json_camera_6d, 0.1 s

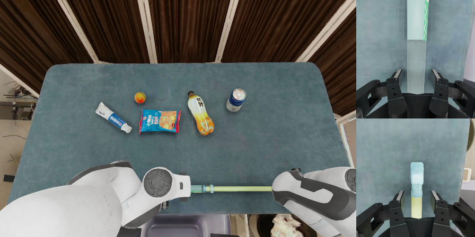R 427 272 773, 1 37 93, 1 93 -37, 43. L -47 279 791, 1 38 93, 1 93 -38, 48. Camera 859, -1 -38 -93
{"right": {"position": [0.427, 0.272, 0.773], "rotation": [1.000, -0.012, -0.005, 0.010, 0.929, -0.370], "gripper": 0.043}, "left": {"position": [-0.047, 0.279, 0.791], "rotation": [1.000, -0.015, 0.000, 0.014, 0.926, -0.378], "gripper": 0.048}}

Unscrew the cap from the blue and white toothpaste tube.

{"right": {"position": [0.428, 0.267, 0.765], "rotation": [1.000, -0.004, -0.008, 0.001, 0.926, -0.377], "gripper": 0.048}, "left": {"position": [-0.046, 0.275, 0.783], "rotation": [1.000, -0.003, -0.006, 0.001, 0.926, -0.376], "gripper": 0.048}}
